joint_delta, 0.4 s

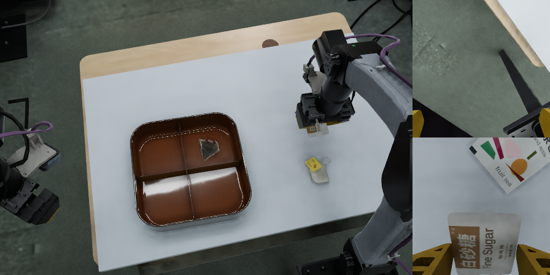R joints -3 105 80 -65 0 0, 334 -330 85, 1 0 -100, -6 -100 0, 48. L joints -1 88 78 -81 0 41, 260 305 160, -1 0 -100, -67 -74 0, 92. Camera -3 8 852, 41 -9 -91, -21 -98 0

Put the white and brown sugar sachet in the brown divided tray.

R614455474476499611487 L516503526477500501501
